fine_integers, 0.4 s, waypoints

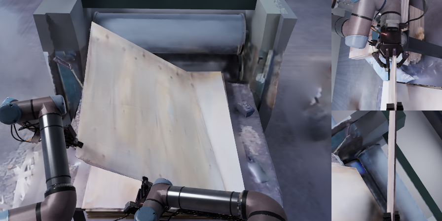R 267 95 379, 100 9 -3, 7 -54 84, 4. L 310 356 547, -15 -83 -53, -7 54 -84, 4. Camera -556 20 1494, 75 -1 -66, 0 -100 1
26737,9534,37850,16251,9797,16583,395,31006,35574,54672,-117,-26102,14260,391

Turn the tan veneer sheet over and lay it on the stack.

23118,11840,38181,15889,11337,17745,3,22982,38135,55340,2095,-26751,14634,3
